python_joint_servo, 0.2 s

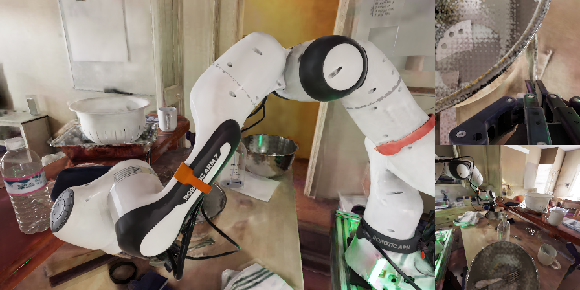R joints 24 43 15 -92 -31 94 -1, 478 226 24, -24 -63 -74, -81 55 -20, 9. Camera 211 644 528, 35 -86 -38, -92 -39 3
arm.servo_j([0.412, 0.754, 0.258, -1.604, -0.545, 1.633, -0.010])
arm.gripper.move(0.009)

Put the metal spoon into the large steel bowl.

arm.servo_j([0.476, 0.742, 0.258, -1.470, -0.488, 1.487, 0.142])
arm.gripper.move(0.000)
